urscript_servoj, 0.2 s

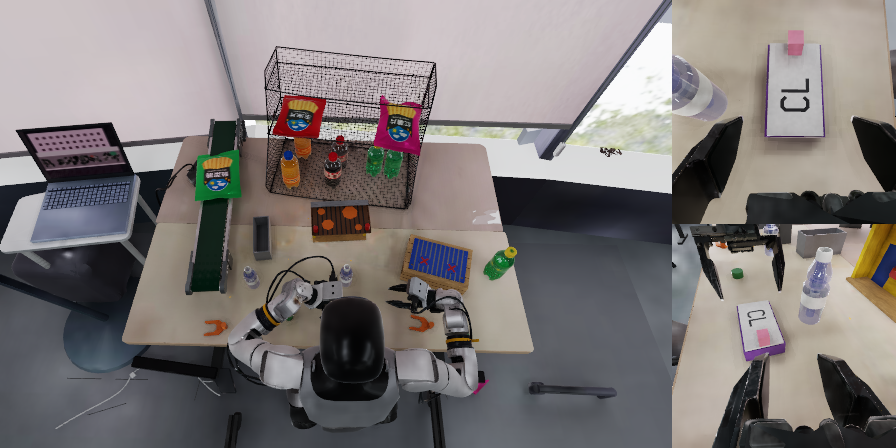R joints -3 -45 -6 -7 22 6 77, 235 -137 86, 23 88 -42, 97 -24 3, 35. L joints -32 43 -33 -32 -10 57 -58, 219 17 54, 3 -68 -74, -100 -4 0, 82. Camera -146 44 1126, 51 -2 -86, -1 -100 2
servoj([-0.0461, -0.7816, -0.1069, -0.1141, 0.3813, 0.1109, 1.3507]) # right
rq_move(146) # right
servoj([-0.5574, 0.7439, -0.5777, -0.5602, -0.1789, 0.9868, -1.0120]) # left
rq_move(0) # left

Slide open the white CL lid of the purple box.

servoj([-0.1218, -0.8049, 0.0461, -0.0094, 0.3888, -0.0005, 1.3749]) # right
rq_move(147) # right
